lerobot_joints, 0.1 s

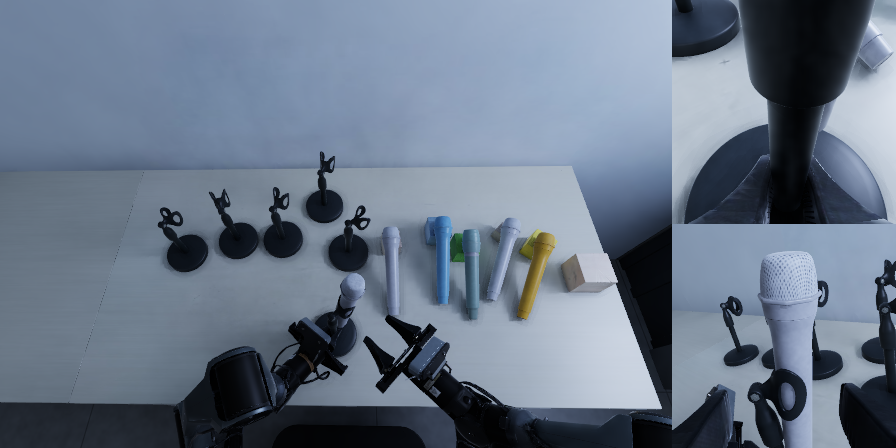R joints 77 68 -6 34 -57 -6, 174 -59 226, 68 73 -5, 70 -68 -22, 61. L joints -67 115 -16 -28 -63 -4, 214 40 40, 69 -52 -50, -60 -80 0, 16. Camera 4 1 967, 48 4 -87, 2 -100 -3
{"right_j1.pos": 77.2, "right_j2.pos": 67.6, "right_j3.pos": -5.9, "right_j4.pos": 33.8, "right_j5.pos": -57.3, "right_j6.pos": -6.0, "right_grip.pos": 62, "left_j1.pos": -67.5, "left_j2.pos": 115.5, "left_j3.pos": -16.0, "left_j4.pos": -27.6, "left_j5.pos": -62.7, "left_j6.pos": -4.4, "left_grip.pos": 16}

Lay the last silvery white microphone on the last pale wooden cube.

{"right_j1.pos": 68.7, "right_j2.pos": 73.4, "right_j3.pos": -9.7, "right_j4.pos": 23.3, "right_j5.pos": -57.1, "right_j6.pos": 0.1, "right_grip.pos": 62, "left_j1.pos": -67.4, "left_j2.pos": 116.2, "left_j3.pos": -16.1, "left_j4.pos": -25.7, "left_j5.pos": -63.3, "left_j6.pos": -5.1, "left_grip.pos": 0}
